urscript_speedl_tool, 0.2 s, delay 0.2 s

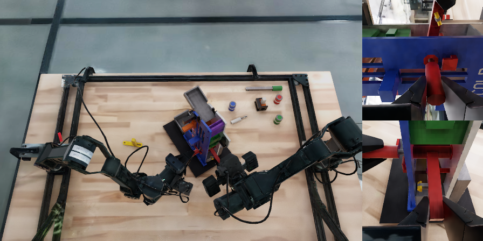R 114 944 296, -42 56 71, 86 -1 52, 12. L 21 933 320, 69 0 72, 0 100 0, 14. Camera 1041, -1 90 43, 100 1 0

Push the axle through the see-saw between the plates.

speedl(in_tool([0.000, 0.000, 0.000, 0.00, 0.00, 0.00]), a=5) # right
rq_move(255) # right
speedl(in_tool([0.002, -0.001, 0.013, 0.00, 0.00, 0.00]), a=5) # left
rq_move(255) # left
